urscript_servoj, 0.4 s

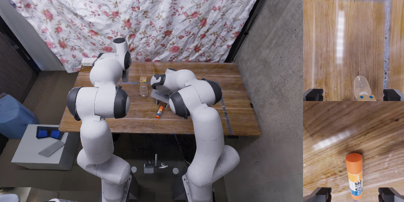R joints 29 33 -12 -112 31 118 66, 493 -38 71, -43 23 -87, -43 -90 -3, 54. L joints -22 13 19 -111 -7 124 -46, 604 206 273, 1 -3 -100, 100 2 1, 69. Camera -181 22 1128, 56 1 -83, 1 -100 -1
servoj([0.5056, 0.5786, -0.2152, -1.9514, 0.5396, 2.0664, 1.1538]) # right
rq_move(79) # right
servoj([-0.3840, 0.2305, 0.3361, -1.9347, -0.1230, 2.1625, -0.7950]) # left
rq_move(29) # left

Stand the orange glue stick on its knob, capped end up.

servoj([0.5361, 0.5721, -0.2249, -1.9740, 0.5033, 2.1259, 1.1650]) # right
rq_move(73) # right
servoj([-0.3808, 0.1646, 0.3543, -1.9917, -0.0628, 2.1430, -0.7797]) # left
rq_move(24) # left
